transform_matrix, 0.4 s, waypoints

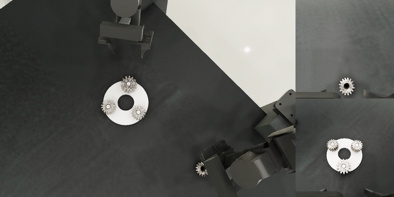R 211 -145 122, 54 44 -72, 63 -78 0, 74. L 264 243 90, 63 -21 -75, -32 -95 0, 73. Camera 362 95 846, -13 -14 -98, -73 68 0
right matrix: 0.564 0.627 0.537 0.211 0.451 -0.779 0.435 -0.145 0.692 -0.003 -0.722 0.122; gripper: 0.074
left matrix: 0.710 -0.319 0.627 0.264 -0.238 -0.948 -0.213 0.243 0.662 0.002 -0.749 0.090; gripper: 0.073

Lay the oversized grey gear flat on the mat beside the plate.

right matrix: 0.569 0.613 0.549 0.216 0.442 -0.790 0.424 -0.136 0.694 0.001 -0.720 0.093
left matrix: 0.723 -0.326 0.609 0.253 -0.250 -0.945 -0.209 0.245 0.644 -0.001 -0.765 0.078
